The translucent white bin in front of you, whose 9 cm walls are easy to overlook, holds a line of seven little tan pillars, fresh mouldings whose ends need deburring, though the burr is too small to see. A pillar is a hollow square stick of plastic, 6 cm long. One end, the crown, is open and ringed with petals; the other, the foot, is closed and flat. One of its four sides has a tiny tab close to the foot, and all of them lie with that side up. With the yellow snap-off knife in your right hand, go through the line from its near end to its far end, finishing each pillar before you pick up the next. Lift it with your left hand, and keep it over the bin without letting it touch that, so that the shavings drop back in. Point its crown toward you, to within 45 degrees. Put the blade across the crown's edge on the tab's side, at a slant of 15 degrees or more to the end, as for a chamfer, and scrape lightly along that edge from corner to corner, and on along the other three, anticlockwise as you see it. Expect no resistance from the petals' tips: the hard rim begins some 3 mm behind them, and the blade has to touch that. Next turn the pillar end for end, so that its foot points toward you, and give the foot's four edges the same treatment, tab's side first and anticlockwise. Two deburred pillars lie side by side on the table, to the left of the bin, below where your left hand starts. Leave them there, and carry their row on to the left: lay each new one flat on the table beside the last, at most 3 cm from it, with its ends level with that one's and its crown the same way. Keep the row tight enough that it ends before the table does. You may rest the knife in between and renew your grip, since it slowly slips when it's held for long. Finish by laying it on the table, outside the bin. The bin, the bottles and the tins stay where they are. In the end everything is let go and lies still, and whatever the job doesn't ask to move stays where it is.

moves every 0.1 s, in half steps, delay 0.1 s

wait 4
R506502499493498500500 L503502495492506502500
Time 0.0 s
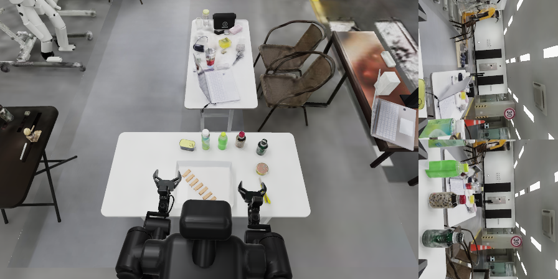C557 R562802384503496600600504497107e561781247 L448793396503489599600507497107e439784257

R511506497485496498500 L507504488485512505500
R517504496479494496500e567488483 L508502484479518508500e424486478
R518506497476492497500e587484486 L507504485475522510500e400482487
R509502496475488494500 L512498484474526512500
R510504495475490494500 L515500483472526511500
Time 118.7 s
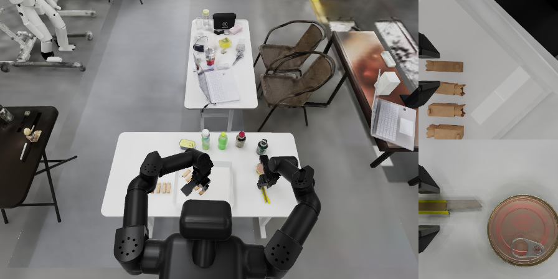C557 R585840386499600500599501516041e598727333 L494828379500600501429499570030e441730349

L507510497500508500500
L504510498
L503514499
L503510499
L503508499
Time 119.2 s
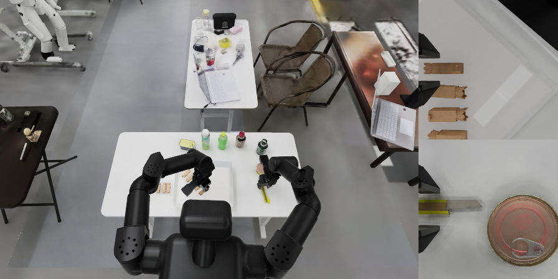C557 R585840386499600500599501516041e598727333 L495831379500600501431499573030e443731349

L502510501
L503508499
L501504498
hold
hold
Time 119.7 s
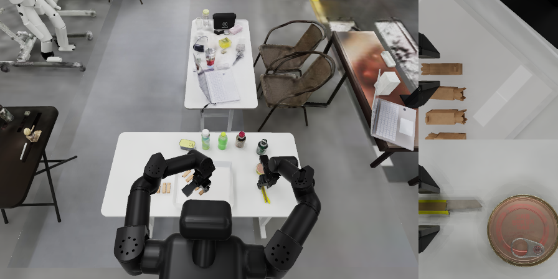C557 R585840386499600500599501516041e598727333 L495832379500600501431500573030e445732348

R499506502 L501516498
R499512502 L501532498
R498514499 L502536497
R498514496 L501532498
R499512497 L500526500
R499510497 L498520499
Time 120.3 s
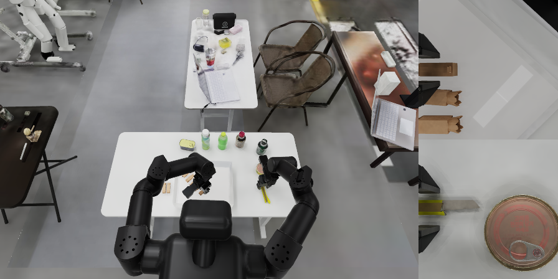C557 R585842386500600500599500516041e597728334 L495839379500600501431499573030e447735347

R501506498 L501512498
R499504497 L501508498
R499502497500500500460 L503504499500500500470
R499502497500500500460 L502502501500500500470
R501502498500502500471 L502500501500500500481
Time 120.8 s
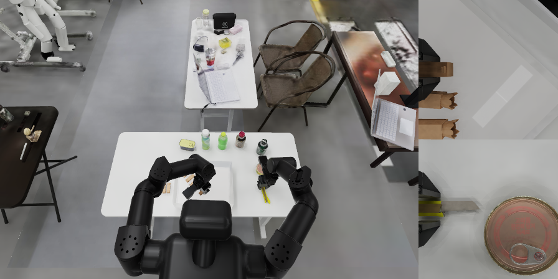C557 R584843386500600500599500516023e597729334 L496841379500600501431500573017e448736347

R503502499500502500478 L500500500500500500484
R503502499500500500478 L500500500500500500484
R501502498500500500478 L500500500500500500484
R501482498 L500474500
R501462498 L501448498
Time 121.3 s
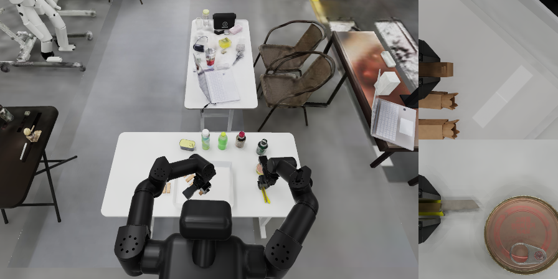C557 R585843385500600499599500516023e598727333 L495840378499600500431499573017e445735347

R496444502 L503432502502496489490e445482506
R492436505 L506432501503490480490e420488500
R490436501503496502490 L505436496502482471490
R488438500505492503490 L510438495502480466490
R486438496505486503490 L506442494501480465490
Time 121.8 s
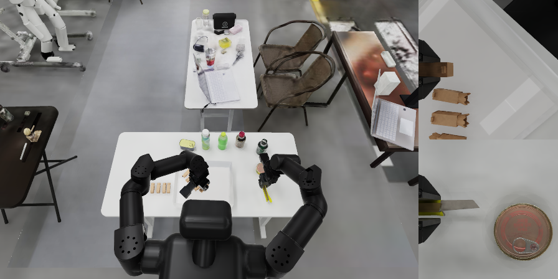C557 R583829384499600500598501519023e604720330 L496824378517599503425511565017e428733346

R484438495507484504490 L509444494501480465490
R480440495507484504490 L506446494499480464490
R478442491507484504490 L504448493497480463490
R474444489507482504490 L503452495496480465490
R472446488507482504490 L504456493496482465490
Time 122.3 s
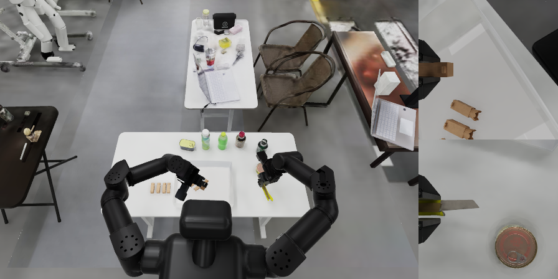C557 R578816380496600504594503533023e611713325 L498811377546589508422536550017e408733338

R471448486505484503490 L506458494494482464490
R469448485505484503490 L503460495492482464490
R466450483507484504490 L503462495492484464490
R464454482507482504490 L500462496492484464490
R462458481507482504490 L500466496490486463490e465500466
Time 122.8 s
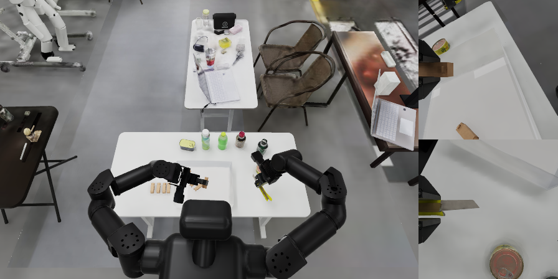C557 R570805375492599507588504547023e615708321 L500801376571570512432563536017e396735328

R461458480507484504490 L500468496490486463490e470500469
R461460480505484503490 L499472494488488467490
R458462481505482503490 L500474493488488467490
R456466480507482504490 L500472500487488464490
R454468479507482504490 L499474497486490463490
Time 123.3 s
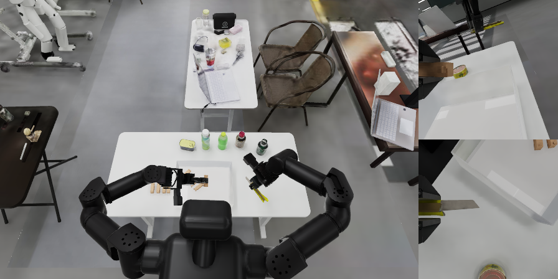C557 R560797369488599509580505560023e616705319 L501793375589544514454586522017e390737321

R453470480508484503490 L499478502486492465490
R452470482508484503490 L499478502486492465490
R449474480505482503490 L499478502484492464490
R448476482505482503490 L498480499484494464490
R445478482505482503490 L501482498484498464490
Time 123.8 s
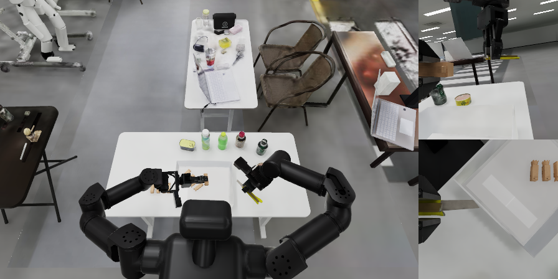C557 R549791363484598511570504571023e615703320 L501786374598515516484598508017e390742318

R445478482507482504490 L501482498484498464490
R444482484507480504490 L499482502484498464490
R444484484505482503490 L500484500484500464490
R441486485505482503490 L502486501487502468490
R442488487505482503490 L502488501488502474490
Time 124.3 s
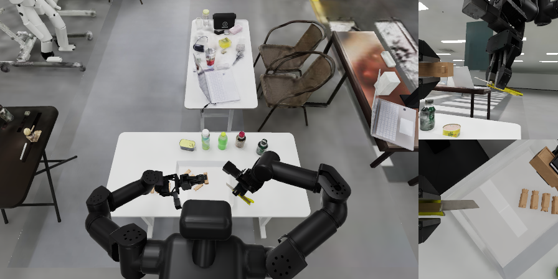C557 R535788359479597512559503581023e611702324 L501781374598485516516599495017e394747319

R441490489505482503490 L501494503447510479490
R440492491505482503490 L499498502407520482490
R443496493505480503490 L498502503404522485490
R465498495503488502490 L499504502443512490490
R468498494503490502490 L502508497448512493490e516494517
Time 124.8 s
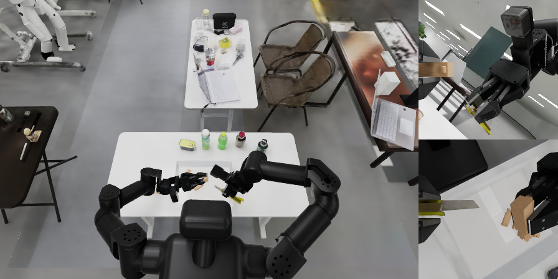C557 R523787357475596513547501588023e605701330 L501781374597480516526573437017e401750324

R478498498503492502490 L500500500453512492490e513492517
R473498497502488504490 L501504494448514493490
R484498499502492501490 L499502497450512493490
R475498499503490502490 L501502491444514491490
R483498501503492502490 L500500496450512493490
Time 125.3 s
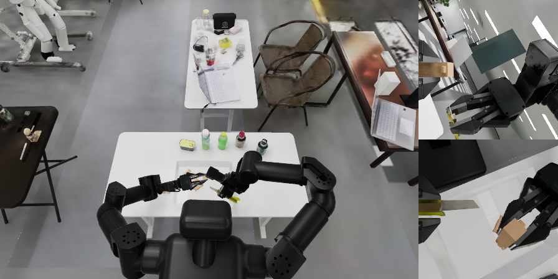C557 R518787357472595513540499592023e602701332 L500780375596479517523532408017e402749326

R479500499502490504490 L503502492438516490490
R486500500502492501490 L499500497450510490490
R479498499502490501490 L501498491436514489490
R486498500502492501490 L499496497451512491490
R483498501502492501490 L501490494441514489490
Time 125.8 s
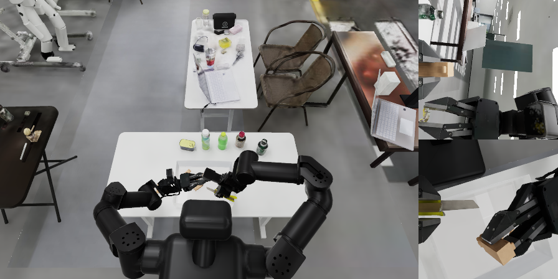C557 R514787357470595513533498594023e600702334 L501781374597479516512483402017e399745326

R483500501503492502490 L502496501423516487490
R486500500503492502490 L499490497439514488490
R487500499 L500488500433514487490
R483500501 L500490504412518483490
R486498503 L501486503442514487490
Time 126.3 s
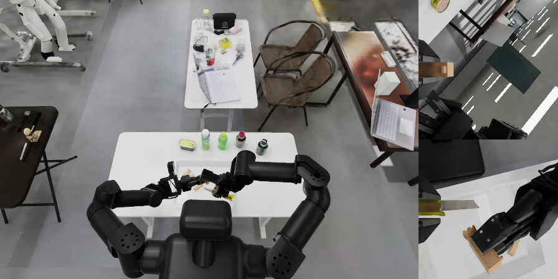C557 R511787358469594512529497596023e598702335 L501783374597480516494421439017e395739326

R489498503 L500486504439514488490
R487500502 L500492504408518485490
R489500503 L499490506443512490490
R494498501 L500490507490504496490
L500494504
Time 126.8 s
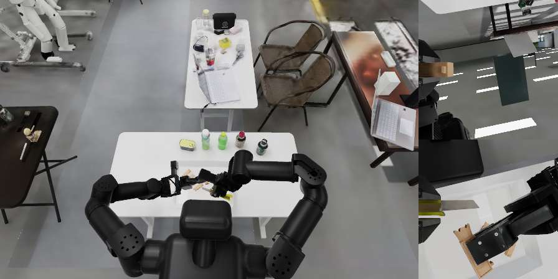C557 R509788358469594512529497596023e596702336 L501781374597480516483403482017e395735328

L501496503
L501496503
L501496503
L501496503
hold
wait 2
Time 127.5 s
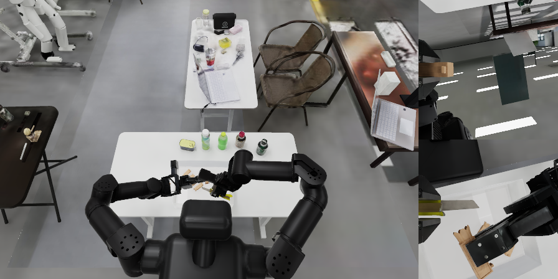C557 R509787358468594513528497596023e596702336 L501781374597479516482403481017e395735328

hold
R499498506
R499496513
R502494520
R503496518
R502498513
R503498511
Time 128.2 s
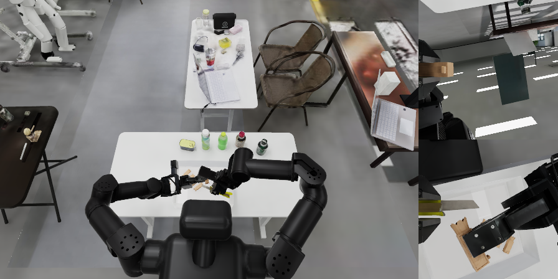C557 R509786361468594512528497596023e596701336 L501781374597479516482403481017e395735328

R503496514
R503496511
R503498511
R503498511
R504498509
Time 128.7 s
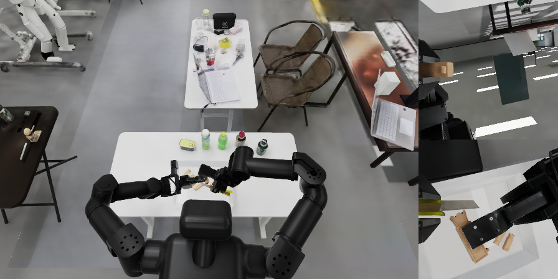C557 R509786364468594512528497596023e596701337 L501781374597479516482403481017e395735328

R501498506
hold
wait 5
R502504504
R502510504499500502490
R504514505
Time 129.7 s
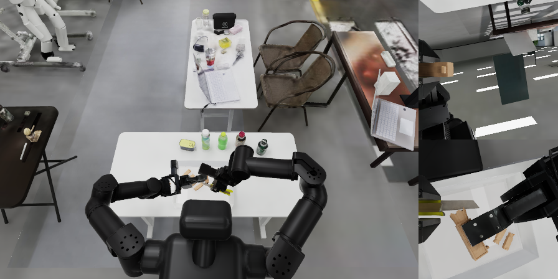C557 R509786364468594512527497596023e596701337 L501781374597479516482403481017e395735328

R507518504
R507518504
R507518504
R506518506503498502490
R506520509507494507490
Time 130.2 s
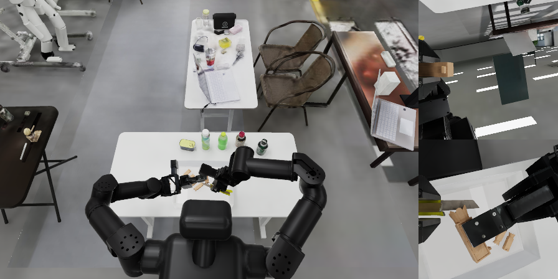C557 R509789365467593512526497596023e597704336 L501781375596479516482403481017e395735328

R505520503515486514490
R503520499519482519490
R501520487518478521490
R503520488518478521490
R505520489516478519490
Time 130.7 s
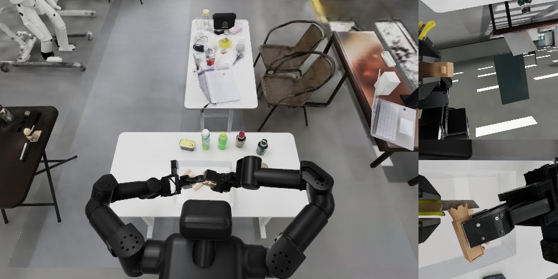C557 R509792368449583522511480597023e606709329 L501781374597479516482403481017e395735328

R503520492516478519490
R503518495516478519490
R504518498516478519490
R504516505516480519490
R501516506516480519490
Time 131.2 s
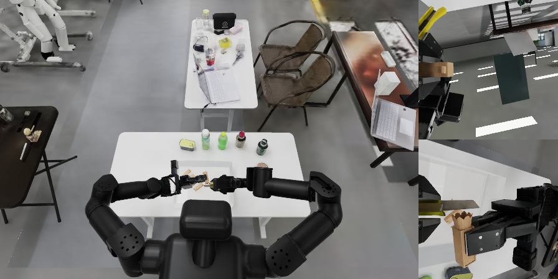C557 R508793370430567524495462592023e613715322 L501781374597479516482403481017e395735328

R500514507518480521490
R499512506516478519490
R502512504507488511490
R498510503505492508490
R492502502508490510490
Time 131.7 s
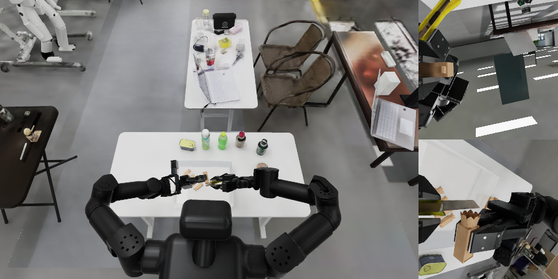C557 R507793373418553521488449585023e614721321 L501781374597479516482403481017e395735328

R492502505506492509490
R494502501502496504490
R494500501
R493498500
R493498500
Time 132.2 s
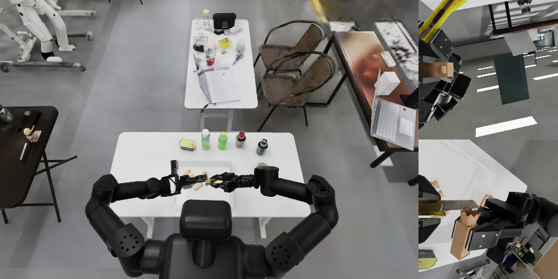C557 R506793375415550520487445583023e612722322 L501781374597479516482403481017e395735328

R494498499
R494498501
R496496500
R496496500
R496496500
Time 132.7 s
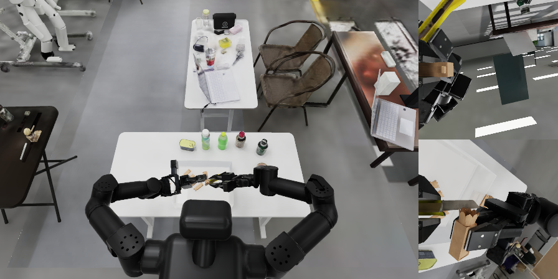C557 R505793375415550519487446583023e612722322 L501781374596479516482403481017e395735328

R497496498
R498496499
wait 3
R503498502
R507496504499498502490
R511498505
R515498507
R517500506
R519500507
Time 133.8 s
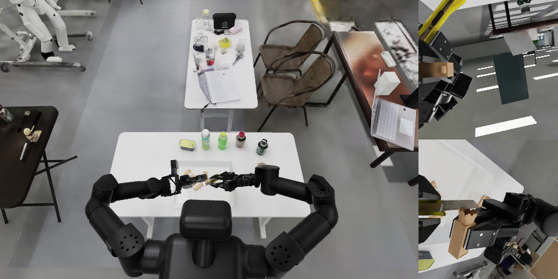C557 R507792374414549517486446583023e613721322 L501781374596479516482403481017e395735328

R521498508499502490490
R524498508498502485490
R520498498499500476490
R521502489498500466490
R517496484497498463490
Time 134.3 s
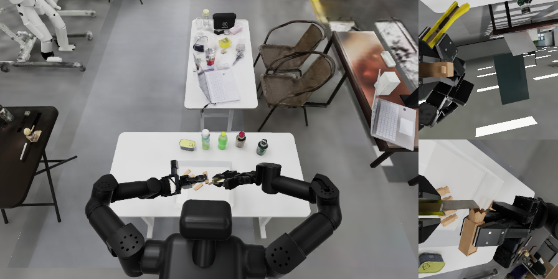C557 R511792375424563517478451584023e613716322 L501781374597479516482403481017e395735328

R515492483497496463490
R512488489497496463490
R508486491497496463490
R505486496497496463490
R503486499497496463490
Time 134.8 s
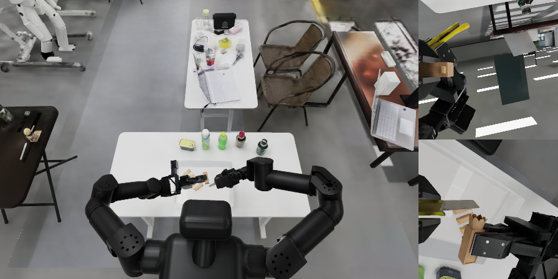C557 R514789373449585513463464586023e609705326 L501781374597479516482403481017e395735328

R497486505497496467490
R495490508498496473490
R496496510500498486490
R497502508
R501506506
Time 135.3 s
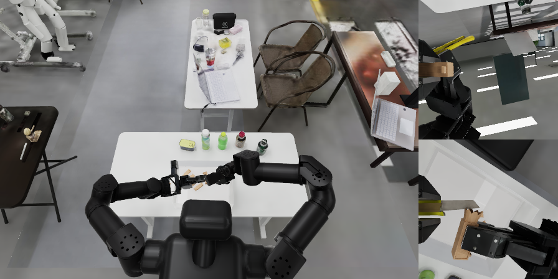C557 R513786374464592511455472585023e601698332 L501781374597479516482403481017e395735328

R500508504
R501508503
R503508502
R503506502
R503506502
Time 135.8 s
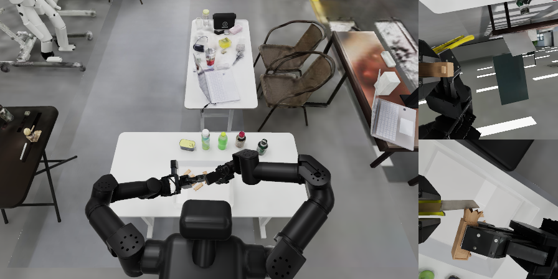C557 R513787375464593510455473585023e601698333 L500781375596479516483403481017e395735328

R503506502
R503506502
R503506502
R503504502
R503504502
R503504502
R503502502
R503502502
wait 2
R502496501
R502492501
R500488500
R498484499
R496482500
R496480500
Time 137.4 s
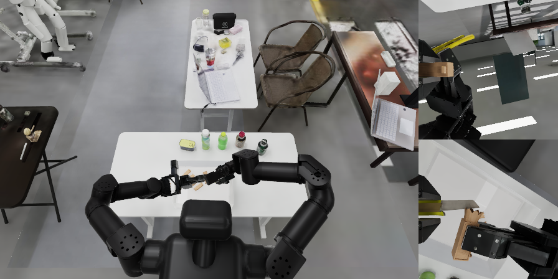C557 R513786374465593510455474586023e601698333 L501781374596479516482404481017e395735328

R497482498495502504490
R495482497490506505490
R500494488479510511490
R504504482472514515490
R507512478466516517490
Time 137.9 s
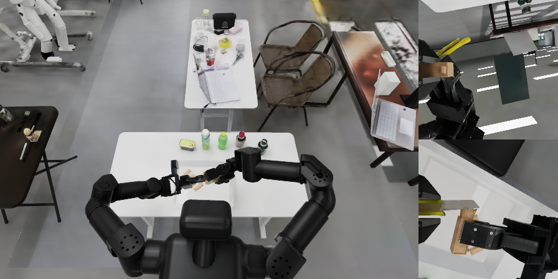C557 R513784372459591500463483591023e602699332 L501781374597479515482403481017e395735328

R504514474466516517490
R501514475466516517490
R499512476466516517490
R495512478466514517490
R494510480466514517490
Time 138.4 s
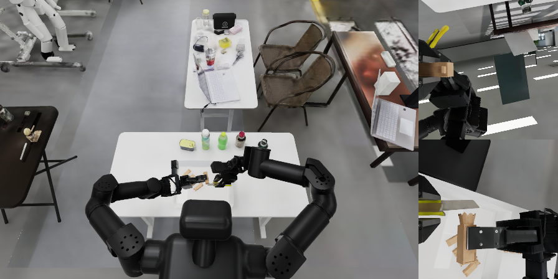C557 R512786367445581481477506597023e605706330 L501781374597479515482403481017e395735328

R493510481464516516490
R493508481466516517490
R492508483466514517490
R492508486465514518490
R494508491470512514490
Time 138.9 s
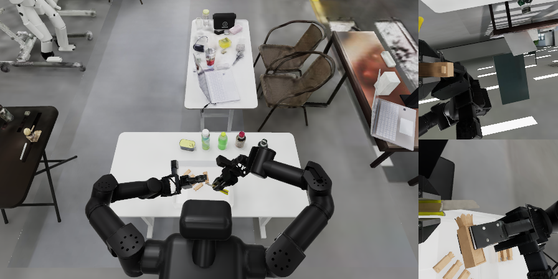C557 R511788364430564468487533594023e606713330 L501781374597479516482403481017e395735328

R493506493476510511490
R494502499487504506490
R497502501
R496500502
R496500502
